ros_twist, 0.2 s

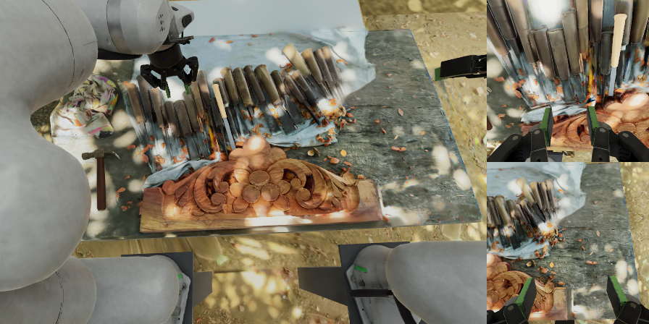R 355 -359 406, 49 0 -87, 0 -100 0, 88. L 480 221 202, -11 -3 -99, 14 -99 1, 46. Camera 28 67 862, 34 -2 -94, -5 -100 0

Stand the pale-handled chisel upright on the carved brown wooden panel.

right_twist: {linear: {x: 0.000, y: 0.000, z: 0.000}, angular: {x: 0.00, y: 0.00, z: 0.00}}
right_gripper: {position: 0.088}
left_twist: {linear: {x: 0.059, y: -0.054, z: -0.072}, angular: {x: -0.05, y: 0.22, z: 0.04}}
left_gripper: {position: 0.040}
